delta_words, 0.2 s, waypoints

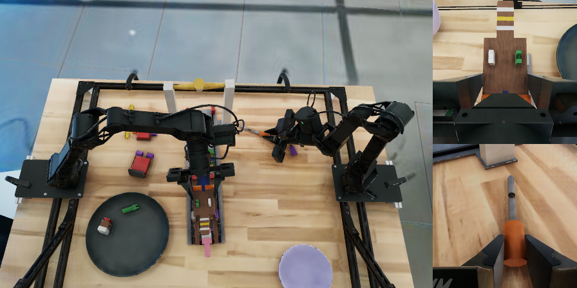R 199 1022 485, -77 56 31, 37 1 93, 17. L -18 898 235, 12 68 -72, -99 9 -8, 59. Camera 1037, 2 92 40, 100 -2 0

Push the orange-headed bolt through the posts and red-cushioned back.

R left 2 up 22 near 5 tipaway 1 ccw 1 close 17 L close 42
